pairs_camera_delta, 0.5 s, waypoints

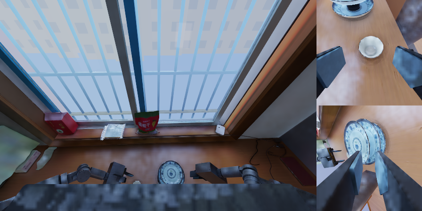R 207 407 630, -65 46 61, 73 61 32, 18. L -183 482 666, 70 56 44, -8 67 -74, 76. Base. Camera 880, 1 -74 -68

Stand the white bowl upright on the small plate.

R: position x=+0 y=+0 z=+0 grip=-1 | L: position x=+41 y=+34 z=+19 rotation rx=-0.5 ry=-0.1 rz=-0.3 grip=+1 | base forward=+0 left=+0 turn_left=+0.0
